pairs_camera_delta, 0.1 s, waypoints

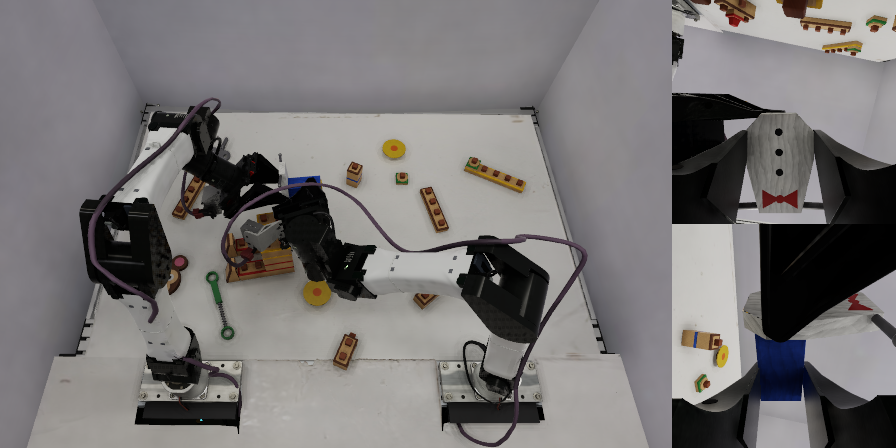R -50 -66 883, -34 -69 64, -5 -67 -74, 32. L -114 -69 891, 74 41 53, -5 -76 65, 54. Camera 965, 1 -49 -87

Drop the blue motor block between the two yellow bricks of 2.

R: position x=+0 y=+0 z=+0 rotation rx=+0.2 ry=-0.2 rz=+0.1 grip=+13 | L: position x=+0 y=+1 z=+0 rotation rx=-0.5 ry=+0.0 rz=+0.5 grip=-40
